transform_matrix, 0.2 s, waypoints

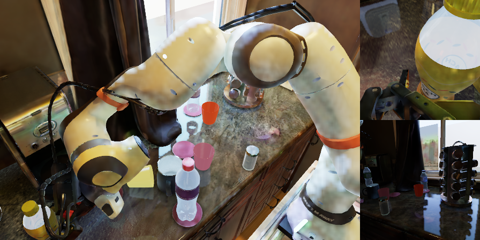R 447 605 101, 25 78 -57, 95 -31 1, 88. Camera -7 548 749, 55 -50 -66, -67 -74 0
matrix: 0.169 0.952 0.255 0.447 0.548 -0.306 0.778 0.605 0.819 0.008 -0.574 0.101; gripper: 0.088

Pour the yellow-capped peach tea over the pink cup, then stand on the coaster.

matrix: 0.178 0.952 0.247 0.450 0.545 -0.305 0.781 0.613 0.819 -0.004 -0.574 0.100; gripper: 0.087
